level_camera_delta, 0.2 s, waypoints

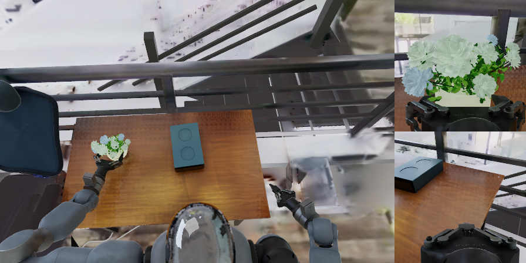R 320 1160 318, -41 56 72, 87 -1 50, 0. L -436 1223 524, 20 28 94, 98 0 -21, 103. Camera 1275, -1 89 46, 100 1 0

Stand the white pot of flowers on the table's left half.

R500500500 L500501502501500500500
